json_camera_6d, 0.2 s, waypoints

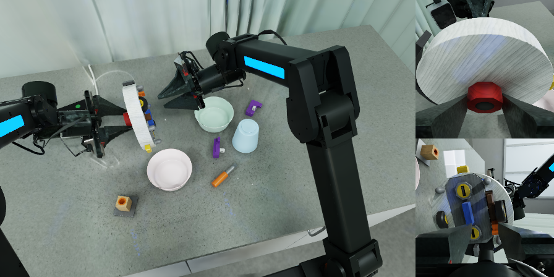R -99 -89 630, -90 43 -2, -20 -46 -87, 37. L -195 -45 647, 83 -10 55, 32 88 -34, 40. Camera 713, 1 -52 -85
{"right": {"position": [-0.099, -0.089, 0.630], "rotation": [0.377, 0.779, -0.501, -0.197, -0.461, -0.865], "gripper": 0.037}, "left": {"position": [-0.195, -0.045, 0.647], "rotation": [0.450, -0.458, -0.766, 0.325, 0.884, -0.337], "gripper": 0.040}}

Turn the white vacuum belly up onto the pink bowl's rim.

{"right": {"position": [-0.099, -0.089, 0.630], "rotation": [0.378, 0.779, -0.501, -0.196, -0.461, -0.865], "gripper": 0.038}, "left": {"position": [-0.180, -0.055, 0.628], "rotation": [0.253, -0.599, -0.760, 0.368, 0.786, -0.497], "gripper": 0.000}}
